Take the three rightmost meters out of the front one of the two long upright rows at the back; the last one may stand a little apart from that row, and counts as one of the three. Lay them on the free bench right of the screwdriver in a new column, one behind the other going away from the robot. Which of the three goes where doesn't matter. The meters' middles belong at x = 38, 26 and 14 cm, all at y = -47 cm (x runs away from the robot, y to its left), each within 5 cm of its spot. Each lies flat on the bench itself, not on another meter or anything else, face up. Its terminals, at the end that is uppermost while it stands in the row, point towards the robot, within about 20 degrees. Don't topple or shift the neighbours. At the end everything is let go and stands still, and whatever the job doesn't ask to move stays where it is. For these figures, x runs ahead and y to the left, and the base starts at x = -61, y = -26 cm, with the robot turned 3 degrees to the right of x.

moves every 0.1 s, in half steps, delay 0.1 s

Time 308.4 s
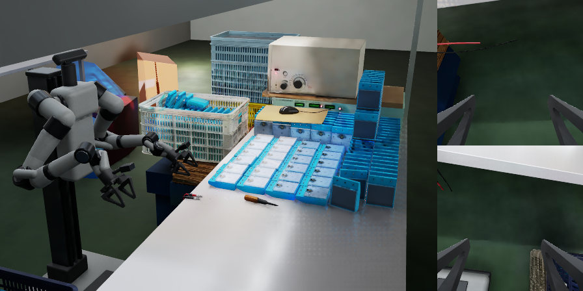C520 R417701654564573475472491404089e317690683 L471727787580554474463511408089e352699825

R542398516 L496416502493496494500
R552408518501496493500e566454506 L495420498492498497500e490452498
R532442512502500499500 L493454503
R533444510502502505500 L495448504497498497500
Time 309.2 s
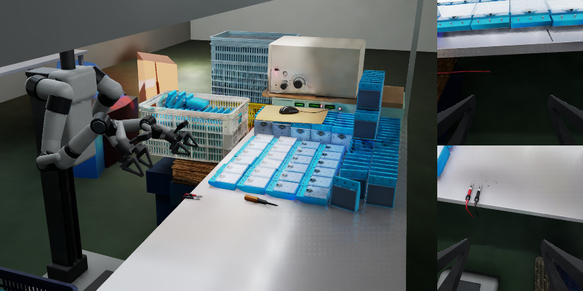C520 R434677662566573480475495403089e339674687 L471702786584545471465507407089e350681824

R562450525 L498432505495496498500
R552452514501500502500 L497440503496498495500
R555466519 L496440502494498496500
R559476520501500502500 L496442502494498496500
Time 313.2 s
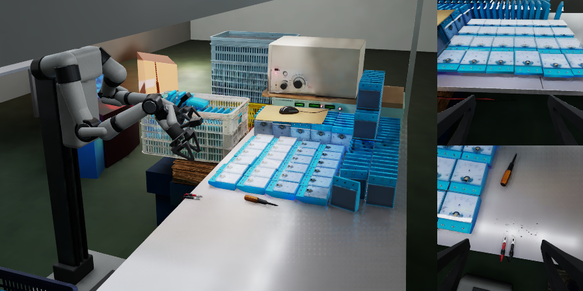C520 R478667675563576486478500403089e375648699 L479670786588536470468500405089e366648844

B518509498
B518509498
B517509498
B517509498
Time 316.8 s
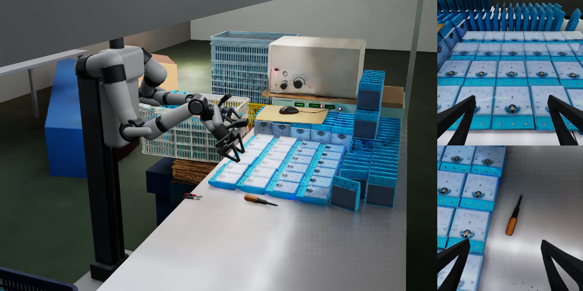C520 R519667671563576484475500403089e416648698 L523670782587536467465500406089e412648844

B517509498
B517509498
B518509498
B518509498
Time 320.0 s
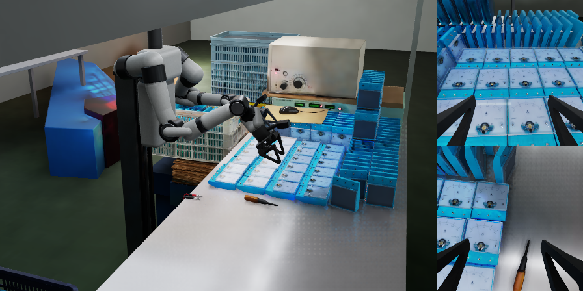C520 R556667667562576482472500404089e454648696 L564670777586536464462500408089e455648843

B517509498
B518509498
B518509498
B518509498
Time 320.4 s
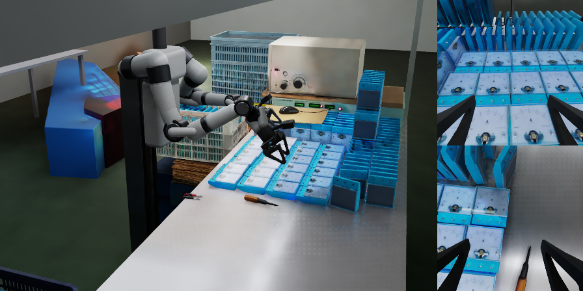C520 R561667666562576482471500404089e459648696 L569670777586536464462500408089e460648842

B518509498
B517509498
B517509498
B517509499
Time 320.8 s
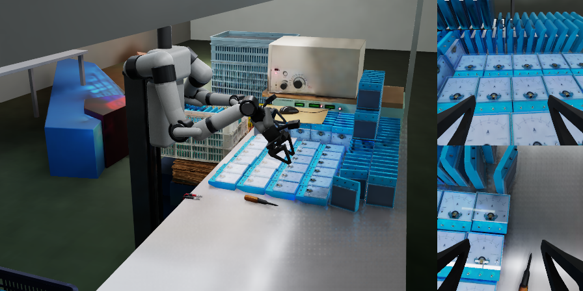C520 R566667665562576481471500404089e464648696 L574670776586536464461500408089e465648842

B518509498
B518509498
B518509498
B518509498
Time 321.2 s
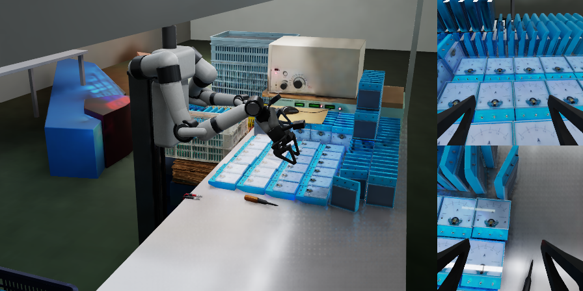C520 R570667665562576481471500404089e468648696 L579670775586536464461500408089e470648842

B517509498
B517509498
B517509498
B517508498
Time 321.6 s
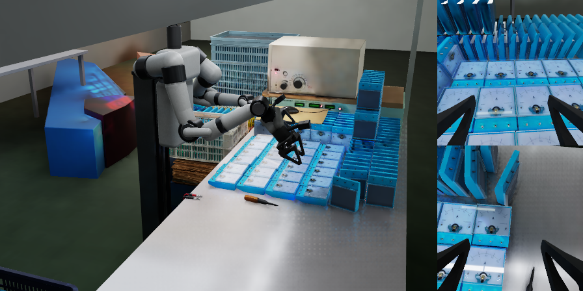C520 R575667664562576481470500405089e473648695 L584670775586536463461500408089e476648841

B518508498
B518509498
B518509499
B518509499
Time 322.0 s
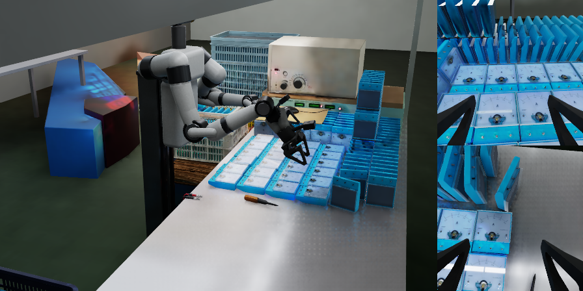C520 R579667663562576481470500405089e478648695 L589670774585536463460500408089e481648841

B518509498
B517509498
B517509498
B517509498
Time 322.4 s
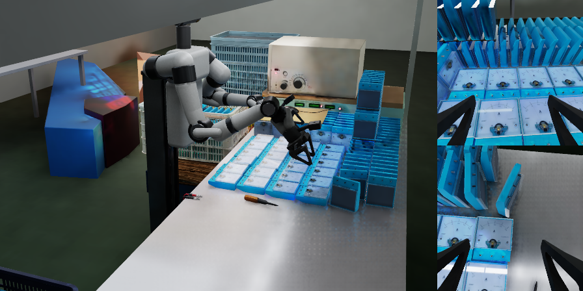C520 R584667663562576481470500405089e483648694 L594670773585536463460500408089e486648840

B517509498
B518509498
B518509498
B518509498
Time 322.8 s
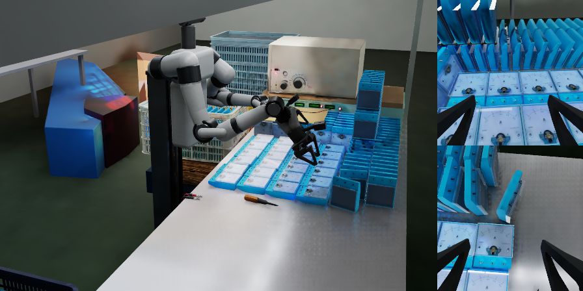C520 R588667662562576480469500405089e487648694 L598670772585536462460500409089e490648840

B518509498
B517509498
B517509498
B517509498
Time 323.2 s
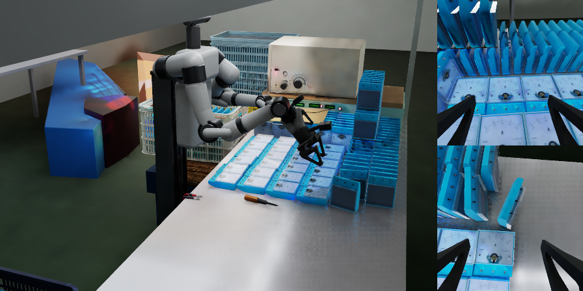C520 R593667661562576480469500405089e492648694 L604670771585536462459500409089e496648840

B517509498
B518509498
B518509498
B518509498
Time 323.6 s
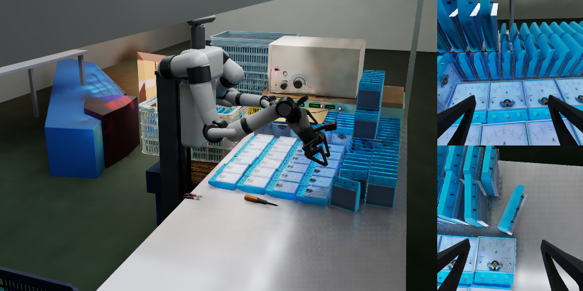C520 R597667660562576480469500405089e496648693 L609670770585536462459500409089e502648839

B518509498
B513507499
B508505499
B504503500
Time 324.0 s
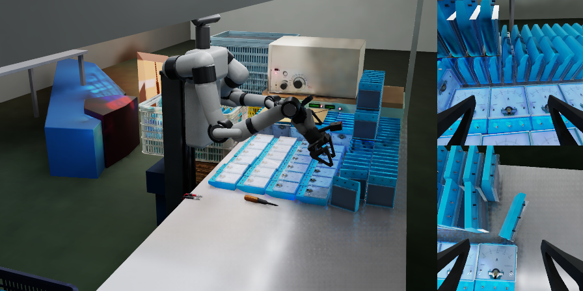C520 R601667660562576480468500405089e501648693 L613670770585536461459500409089e506648839

hold
hold
hold
R510504494504508502460
R520510486509518504460
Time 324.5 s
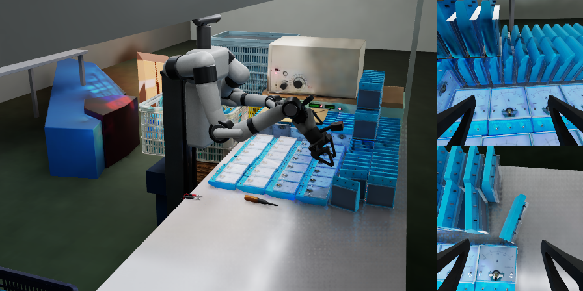C520 R602668660561576480468501405082e503647694 L614670770585536461459500409089e507648839

R532514479513528506467
R540508477514530504488
R538516485516530504500
R532524488516532504500e572448557
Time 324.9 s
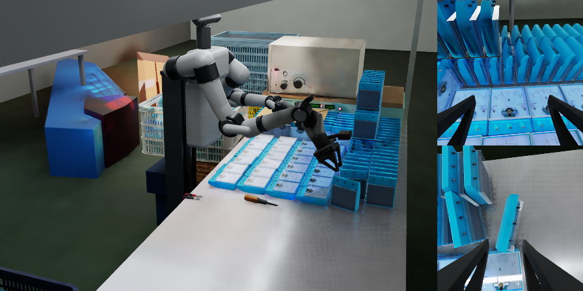C520 R607673655553582477451507413042e512642700 L614670770585536461458500409089e507648839

R523530496511524503500e556458553
R524526514511510498500
R516524512507506500500
R506514499503506501500
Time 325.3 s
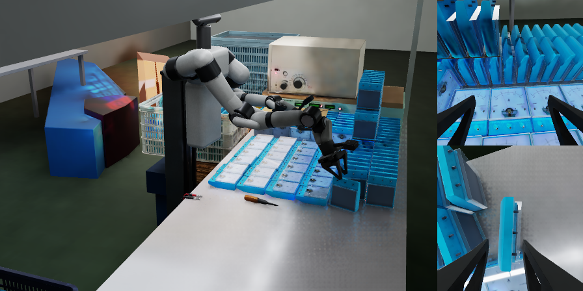C520 R610680654548584476439512421042e521636707 L614670770585536461458500409089e507648839

R503510498
R504508500e509492516
R502510499e509492516
R504510507
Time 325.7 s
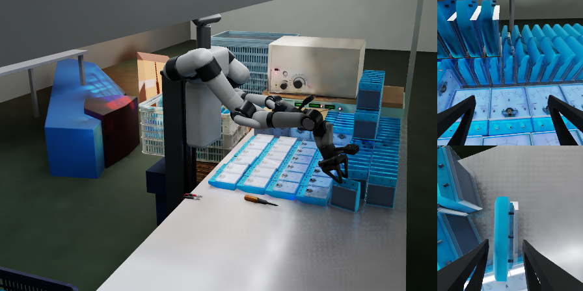C520 R611683652546585474437511423042e523634708 L614670770585536461459500409089e507648839

R505512509
R503516505
R502514503
R501506502
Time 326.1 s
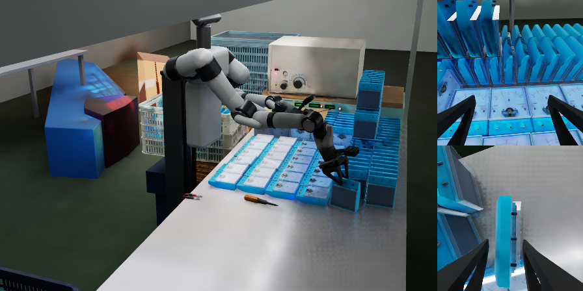C520 R612686653547585474437511423042e523634709 L614670770585536461459500409089e507648839

hold
hold
hold
R501498502502500499460
R501498502502500499460
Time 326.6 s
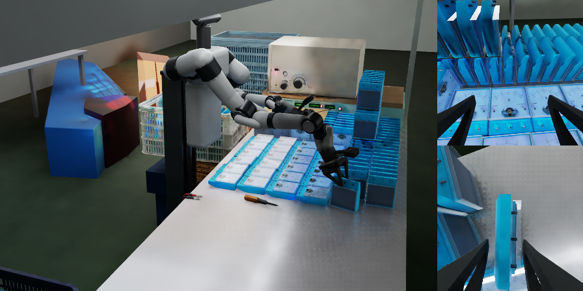C520 R611686653547585475437512423036e523634709 L614670770585536461459500409089e507648839

R501498502500500500470
R500498500500500500470
R500498500500500500470
R499484498
R498468497
R497454490
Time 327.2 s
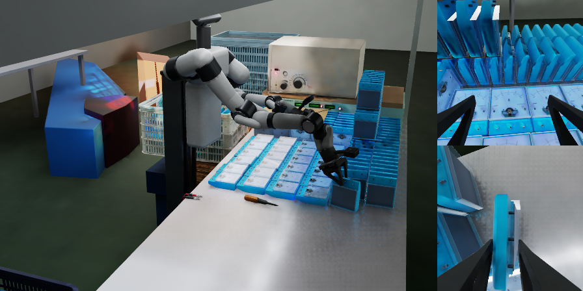C520 R611686653546585475437512423031e523634709 L614670770585536461459500409089e507648839

R500442484
R501432474
R498428464
R497452474
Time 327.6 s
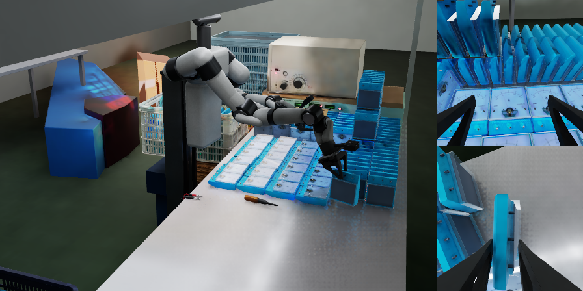C520 R610678650546586476437512423031e524633708 L614670770585536461459500409089e507648839

R499476487
R503492501
R501494502
R501494502
R503494501
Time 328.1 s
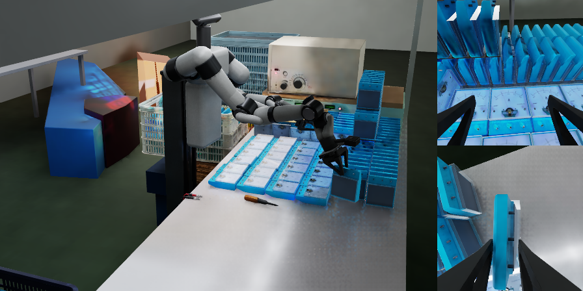C520 R609674648546585475437511423031e524631706 L614670770585536461459500409089e507648839

R502494499
R502492499
R502494499
R502494499
R502494499
R500496500
hold
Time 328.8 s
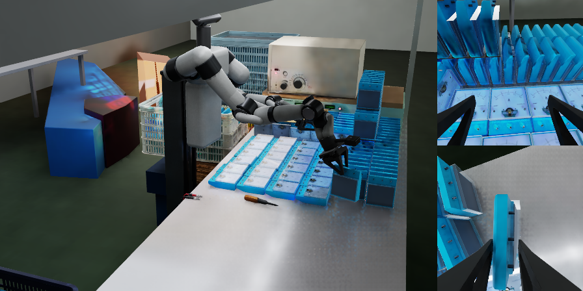C520 R609673648546585475437512423031e524631706 L614670770585536461459500409089e507648839

hold
hold
hold
hold
hold
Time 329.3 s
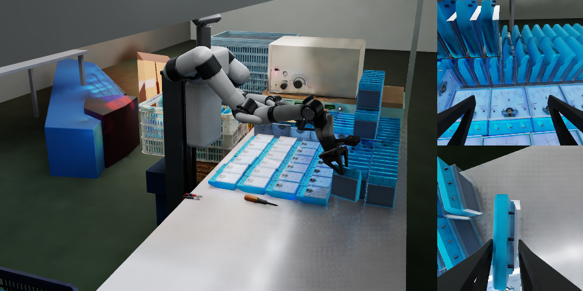C520 R609673648546585475437512423031e524632706 L614670770585536461459500409089e507648839

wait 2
R487492489492488498490
R472488479484476496490
R456494468479472496490
R446506462478472499490
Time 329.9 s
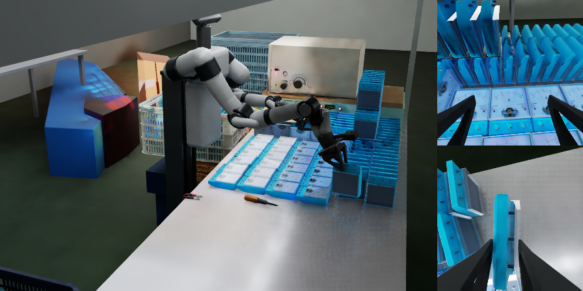C520 R608669646553581475447508416031e518637701 L614670770585536461459500409089e507648839

R446508466478470499490
R448502470478470499490
R450496469477470497490
R453496470476470495490
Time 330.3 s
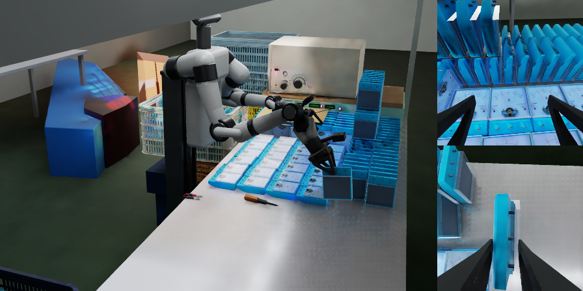C520 R598670641560577476466497406031e500646689 L614670770585536461459500409089e507648839

R450500473475470496490
R449502476475470496490
R450504478477468497490
R450504478477468497490
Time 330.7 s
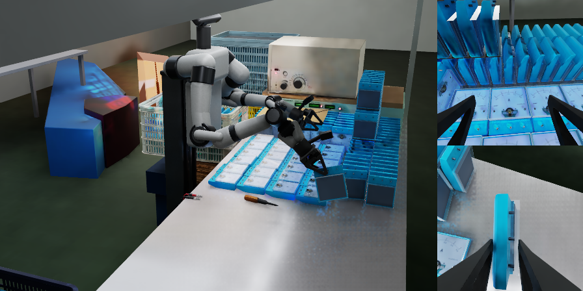C520 R589669637568570478486482403031e482648679 L614670770585536461459500409089e507648839

R449504479477470497490
R449502476477470497490
R450506481477470497490
R448508482477470497490
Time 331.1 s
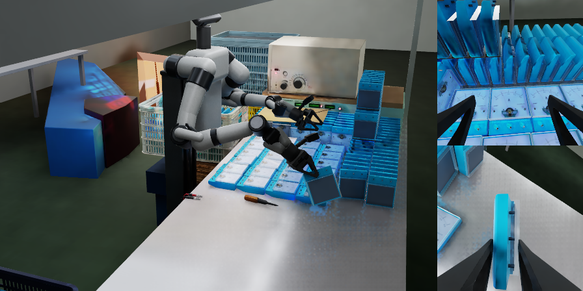C520 R581670634574565483504470405031e467646674 L614670770585536461459500409089e507648839

R449510483479468496490
R449514483479468496490
R449516483477470497490
R449520483478470499490
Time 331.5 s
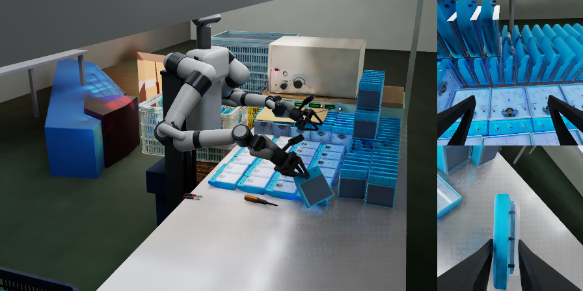C520 R571670630581558492525453416031e451643672 L614670770585536461459500409089e507648839

R447522484480470498490
R449522483480470498490
R452524484479470496490
R452526484477470497490
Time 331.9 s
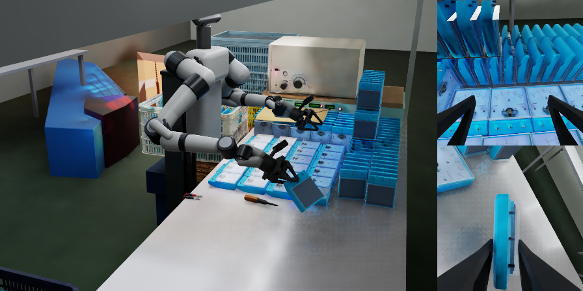C520 R563673628583555500539442429031e444640672 L614670770585536461459500409089e507648839

R452528481477472497490
R456530479477472497490
R461532481476472495490
R470528480475472493490
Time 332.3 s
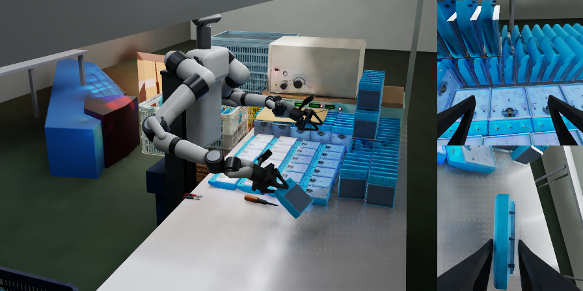C520 R553680626583554512552431450031e442638671 L614670770585536461459500409089e507648839

R478528485477472492490
R487522485480476493490
R498510489487484494490
R504506491494494494490
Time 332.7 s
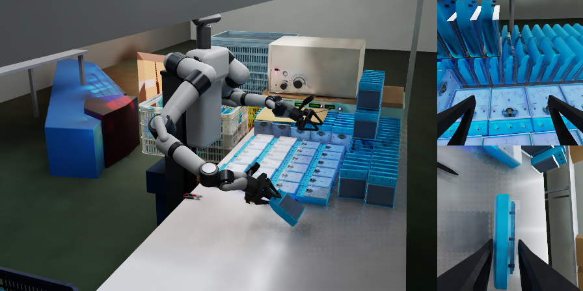C520 R548688625581555520558424471031e448636667 L614670770585536461459500409089e507648839

R505510493
R501512495
R502514499499498498490
R502510496
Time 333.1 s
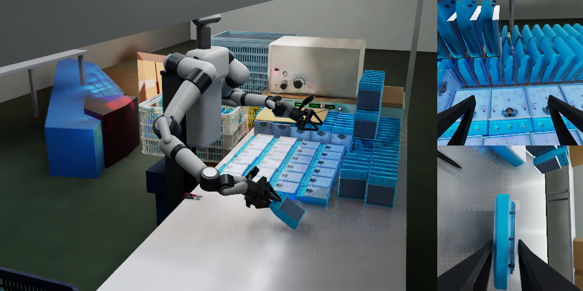C520 R548691624581554521558423474031e452637667 L614670770585536461459500409089e507648839

R504506495
R502506496
R502506499
hold
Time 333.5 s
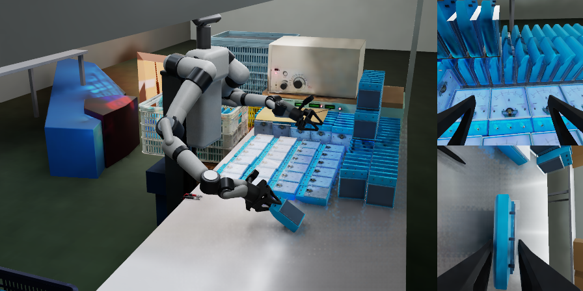C520 R548693623582554521558422475031e454638667 L614670770585536461459500409089e507648839

hold
hold
hold
R500502500499500498540
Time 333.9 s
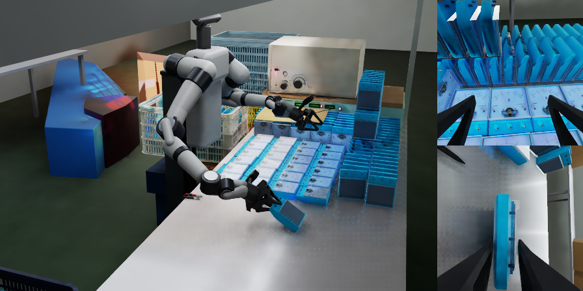C520 R548693623582553521557422475031e455638667 L614670770585536461459500409089e507648839

R500506500499500498540
R500510500500500500540
R500512500500500500536
R500512500500500500521
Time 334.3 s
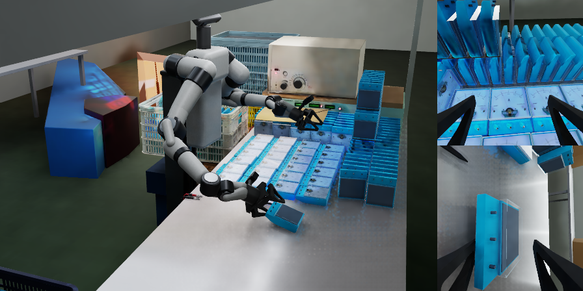C520 R548695623582553521557422475074e456638667 L614670770585536461459500409089e507648839

R497512499500500500511
R485506502
R474502503
R459500505
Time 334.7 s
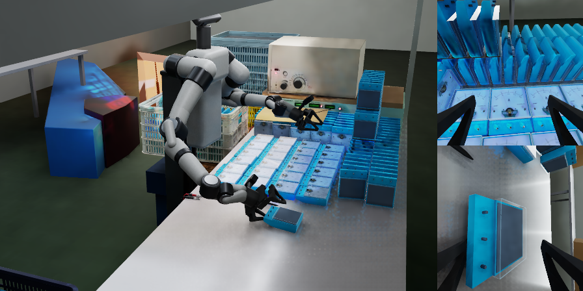C520 R547697624582553521557422475089e456639668 L614670770585536461459500409089e507648839

R449498504
R472462507505506501500
R495430512512512505500
R518430524518520511500
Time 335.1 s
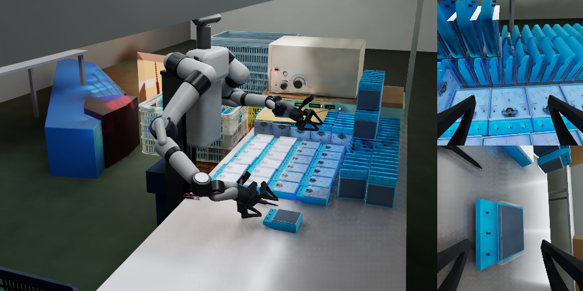C520 R541692625583552520555422470089e447638669 L614670770585536461459500409089e507648839

R530440529522524515500
R539462544525524516500
R542478545524522514500
R532484532517516509500
